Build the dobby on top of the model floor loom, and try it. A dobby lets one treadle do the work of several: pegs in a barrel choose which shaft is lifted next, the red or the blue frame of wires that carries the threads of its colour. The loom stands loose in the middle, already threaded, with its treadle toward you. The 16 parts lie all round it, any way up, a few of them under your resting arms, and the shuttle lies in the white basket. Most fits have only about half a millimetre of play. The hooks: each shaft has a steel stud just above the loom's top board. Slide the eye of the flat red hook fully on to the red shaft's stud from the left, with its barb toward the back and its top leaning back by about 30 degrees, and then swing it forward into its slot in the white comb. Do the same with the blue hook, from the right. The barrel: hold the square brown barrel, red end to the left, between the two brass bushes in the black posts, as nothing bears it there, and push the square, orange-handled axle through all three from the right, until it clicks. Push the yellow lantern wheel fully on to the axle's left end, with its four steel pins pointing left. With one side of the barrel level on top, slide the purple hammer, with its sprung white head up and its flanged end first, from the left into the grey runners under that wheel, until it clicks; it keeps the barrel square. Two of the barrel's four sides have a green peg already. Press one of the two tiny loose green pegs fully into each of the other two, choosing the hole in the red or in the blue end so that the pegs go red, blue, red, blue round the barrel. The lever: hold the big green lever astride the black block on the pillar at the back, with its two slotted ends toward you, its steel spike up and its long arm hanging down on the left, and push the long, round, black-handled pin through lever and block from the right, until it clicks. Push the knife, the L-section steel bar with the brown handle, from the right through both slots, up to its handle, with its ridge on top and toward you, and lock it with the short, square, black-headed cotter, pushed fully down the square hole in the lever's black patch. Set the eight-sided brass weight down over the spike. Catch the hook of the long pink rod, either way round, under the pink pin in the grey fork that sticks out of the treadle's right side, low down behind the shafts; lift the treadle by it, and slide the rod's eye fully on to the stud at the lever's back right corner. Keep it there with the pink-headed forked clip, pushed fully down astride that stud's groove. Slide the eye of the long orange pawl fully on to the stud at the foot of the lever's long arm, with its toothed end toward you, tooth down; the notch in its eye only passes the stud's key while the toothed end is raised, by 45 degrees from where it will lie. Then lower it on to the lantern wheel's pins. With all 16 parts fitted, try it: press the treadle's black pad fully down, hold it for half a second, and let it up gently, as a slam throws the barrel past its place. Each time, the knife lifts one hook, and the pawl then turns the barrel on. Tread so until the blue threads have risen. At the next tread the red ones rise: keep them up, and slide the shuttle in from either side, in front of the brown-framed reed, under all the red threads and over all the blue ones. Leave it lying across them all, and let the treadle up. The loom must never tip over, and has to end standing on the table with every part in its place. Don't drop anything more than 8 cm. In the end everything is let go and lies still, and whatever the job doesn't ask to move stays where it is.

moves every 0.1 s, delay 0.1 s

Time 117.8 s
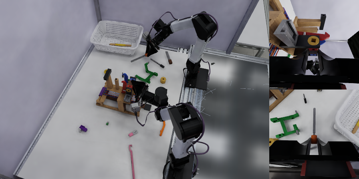C555 R517747496427557462453499588020 L494718412411499546500400499030

R490455452494469501490
R492460450493470501490
R492460449493470502490
R493459447492471503490
R493457446491471504490
